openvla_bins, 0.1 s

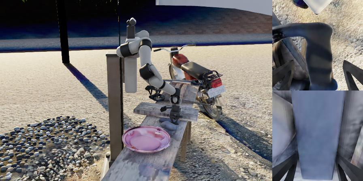R 284 229 1801, 0 94 35, 29 -34 89, 60. L 166 42 2264, 0 94 34, -73 -23 64, 75. Base. Camera 845, 0 -94 -34

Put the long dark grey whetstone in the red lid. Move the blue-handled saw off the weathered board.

128 127 129 128 129 128 163 128 131 129 128 128 128 206 128 128 128
